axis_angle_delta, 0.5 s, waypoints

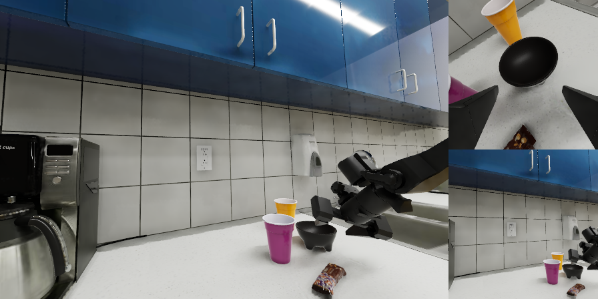R 415 -65 89, 75 -11 -65, -40 -87 -30, 86. Camera 51 407 286, 93 -35 8, -35 -94 -2

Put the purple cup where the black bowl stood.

position: -2.8 12.5 0.5; rotation: -0.49 -0.51 0.71 40.4; gripper: 8.6
